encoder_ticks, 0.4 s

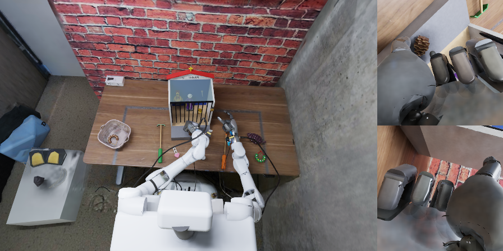R joints -48 -30 -21 -73 35 14 -5, 671 -205 141, 57 81 15, -75 44 48, 94, tips -33 -105 249, -34 -216 249, -3 -137 150, 18 -140 143, 34 -152 127. L joints 31 -4 51 -83 115 42 -65, 553 -11 89, -4 25 -97, 92 38 6, 48, tips -49 137 239, -49 194 239, -19 146 142, 0 151 132, 19 159 122. Camera -95 -1 1457, 46 1 -89, 6 -100 2
1499,1711,1804,1220,2442,2208,1987,94,-33,-105,249,-34,-216,249,-3,-137,150,18,-140,143,34,-152,127,2398,1999,2629,1104,3360,2531,1308,48,-49,137,239,-49,194,239,-19,146,142,0,151,132,19,159,122

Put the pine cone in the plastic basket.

1499,1711,1804,1220,2442,2208,1987,94,-33,-105,249,-34,-216,249,-3,-137,150,18,-140,143,34,-152,127,2392,1977,2619,1179,3332,2548,1363,46,-49,137,239,-49,193,239,-19,146,142,0,151,132,19,159,122
